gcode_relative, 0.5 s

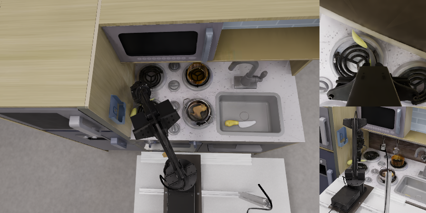R 278 158 56, -4 10 -99, 92 40 1, 12. Camera -1 -2 922, 29 10 -95, 4 -99 -9

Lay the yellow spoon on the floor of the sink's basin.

G91 G1 X-0.7 Y0.3 Z3.2 A-0.1 B0.1 C0.0 S0.0
